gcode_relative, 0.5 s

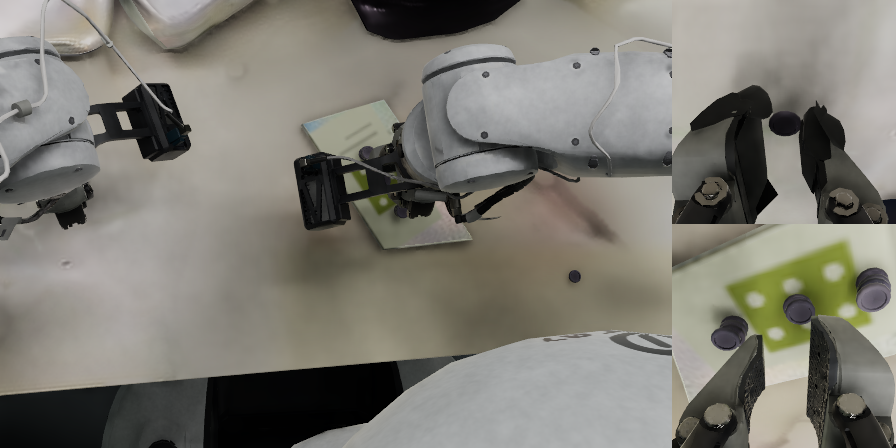R 298 -37 42, 0 0 -100, 99 16 0, 19. L 287 298 26, -2 0 -100, -94 -35 1, 12. Camera 139 196 842, 14 -20 -97, -3 -98 20

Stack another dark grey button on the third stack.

T1 G91 G1 X-26.9 Y-56.4 Z18.4 A-0.1 B0.0 C-9.8 S19.4
T2 G91 G1 X1.7 Y-58.0 Z24.5 A-0.1 B-0.1 C0.1 S9.0
